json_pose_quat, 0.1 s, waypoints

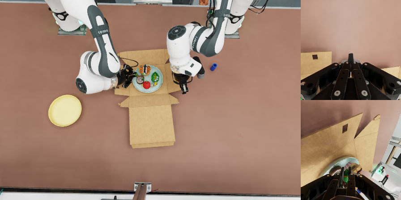R 393 -74 56, -51 53 -67, -74 13 66, 16. L 516 199 105, 32 24 -92, 93 11 35, 0. Camera 838 29 927, -32 -1 -95, -2 100 0
{"right": {"position": [0.393, -0.074, 0.056], "rotation": [0.062, 0.526, -0.748, -0.399], "gripper": 0.016}, "left": {"position": [0.516, 0.199, 0.105], "rotation": [0.042, 0.638, 0.743, 0.198], "gripper": 0.000}}

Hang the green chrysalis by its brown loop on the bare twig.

{"right": {"position": [0.390, -0.071, 0.056], "rotation": [0.061, 0.522, -0.749, -0.403], "gripper": 0.003}, "left": {"rotation": [0.039, 0.637, 0.744, 0.199], "gripper": 0.001}}
